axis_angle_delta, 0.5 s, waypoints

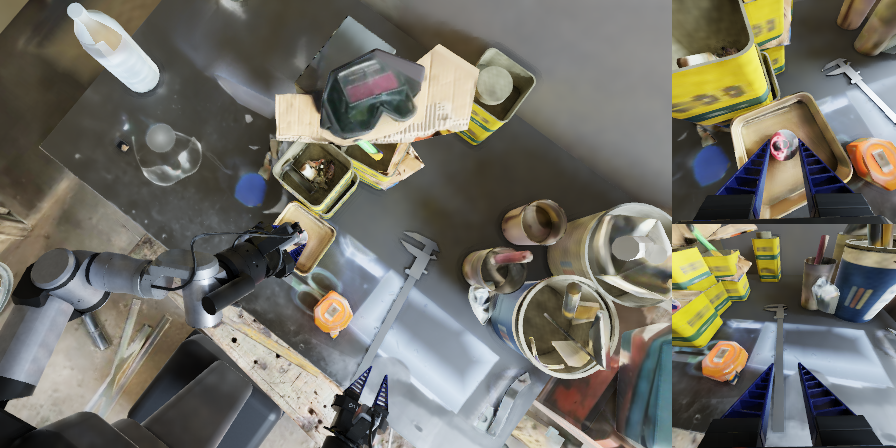R 424 -284 107, 88 12 -45, 14 -99 0, 36. L 557 36 109, 65 -23 -72, -34 -94 -1, 41. Camera 560 -61 1133, 7 5 -100, 60 -80 1

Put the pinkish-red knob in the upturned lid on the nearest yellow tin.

right position: 0.0 0.0 0.0; rotation: 0.53 -0.08 -0.84 0.1; gripper: 3.7
left position: -0.1 0.1 -0.5; rotation: -0.91 -0.27 0.33 0.3; gripper: 5.8
